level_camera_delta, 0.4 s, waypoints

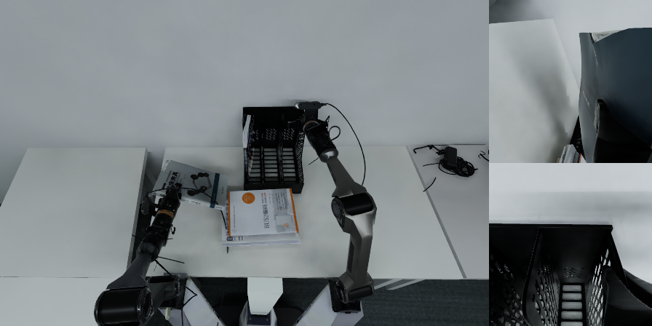R 217 777 713, 0 58 81, 100 0 0, 4. L -270 842 449, 3 38 93, 33 -88 35, 18. Camera 1021, -2 83 55, 100 3 0

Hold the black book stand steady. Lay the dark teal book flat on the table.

R500500500500500500496 L459545503494481474482
